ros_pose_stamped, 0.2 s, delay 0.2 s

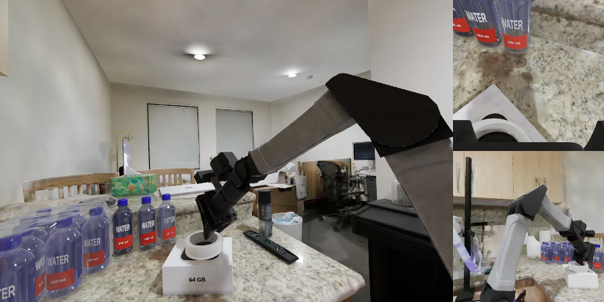R 508 -5 91, 75 0 -66, 0 -100 0, 41. Camera 108 322 323, 71 -70 2, -70 -71 -3
pose: {position: {x: 0.5077, y: -0.0054, z: 0.0913}, orientation: {x: 0.911, y: 0.000, z: 0.413, w: 0.002}}
gripper: {position: 0.0406}

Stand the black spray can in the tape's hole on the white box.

pose: {position: {x: 0.4923, y: -0.0255, z: 0.1512}, orientation: {x: 0.908, y: -0.022, z: 0.419, w: 0.015}}
gripper: {position: 0.0471}
